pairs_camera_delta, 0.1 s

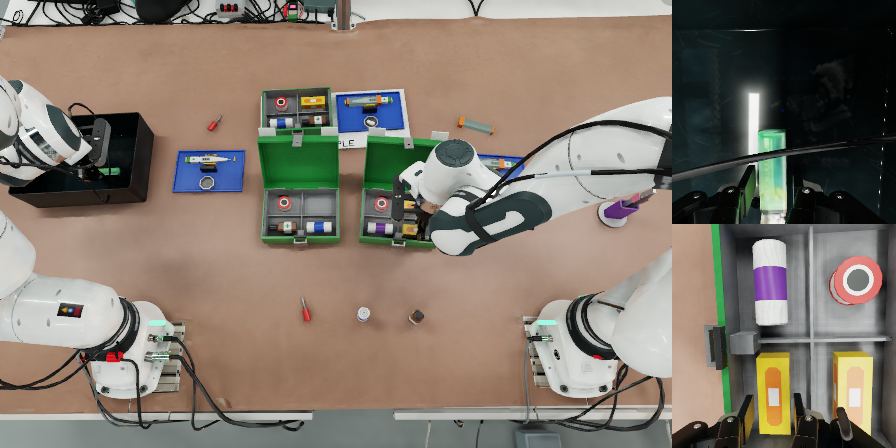R 222 13 1053, 0 41 91, 10 -91 41, 37. L -666 -151 1143, 2 34 94, 6 94 -34, 35. Camera 1034, -1 -35 -94

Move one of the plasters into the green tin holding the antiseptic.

R: position x=-7 y=+2 z=+9 rotation rx=-0.2 ry=+0.0 rz=-0.5 grip=+1 | L: rotation rx=+0.0 ry=+0.0 rz=+0.0 grip=-1
